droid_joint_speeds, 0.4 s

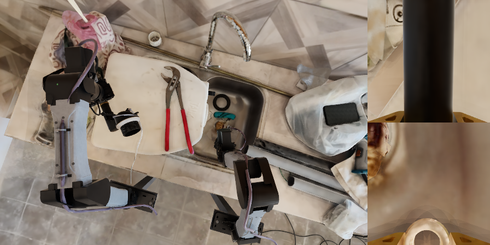R joints 22 133 50 10 12 30, 340 -126 -147, 33 -8 -94, -17 -98 3, 26. L joints 20 107 109 -80 -10 -19, 356 392 211, 13 24 -96, 65 -75 -10, 27. Camera 258 67 858, 12 3 -99, 26 -97 0

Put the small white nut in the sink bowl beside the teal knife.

[0.01, 0.00, -0.01, 0.03, 0.01, -0.01, 0.83, 0.00, 0.00, 0.00, 0.00, 0.00, 0.00, 1.00]
